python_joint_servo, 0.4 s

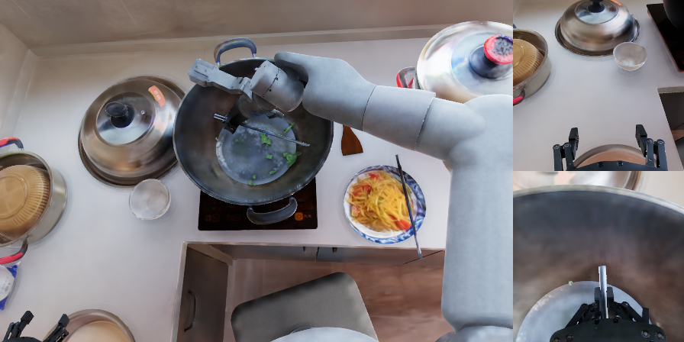R joints 92 28 -102 -73 91 44 6, 588 -21 117, 37 44 -82, 76 -65 0, 6. L joints 59 33 -79 -126 -41 42 -61, 259 425 208, 76 -31 -57, -37 -93 1, 70. Camera 146 -56 874, 36 1 -93, -31 -94 -13
right.servo_j([1.599, 0.482, -1.778, -1.280, 1.582, 0.763, 0.105])
right.gripper.move(0.006)
left.servo_j([1.037, 0.582, -1.374, -2.197, -0.717, 0.741, -1.061])
left.gripper.move(0.070)

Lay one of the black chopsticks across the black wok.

right.servo_j([1.596, 0.482, -1.780, -1.280, 1.580, 0.759, 0.105])
right.gripper.move(0.021)
